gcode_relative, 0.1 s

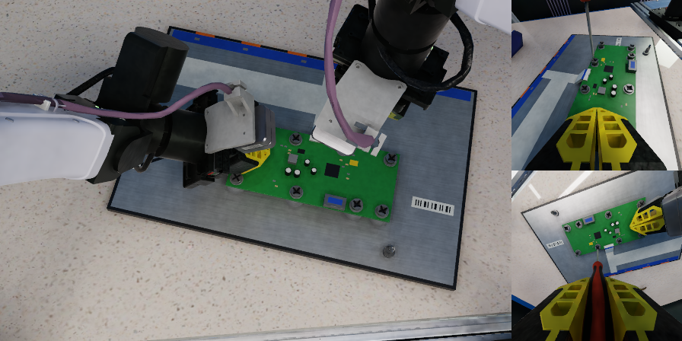R 271 -121 165, 4 2 -100, 54 84 4, 18. L 271 -10 44, 0 -83 -55, -100 5 -8, 0. Camera -19 31 711, 37 -5 -93, -8 -100 2

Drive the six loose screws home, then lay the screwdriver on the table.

T1 G91 G1 X0.0 Y0.4 Z-3.6 A-0.2 B0.4 C0.0 S0.0
T2 G91 G1 X-0.5 Y0.0 Z0.0
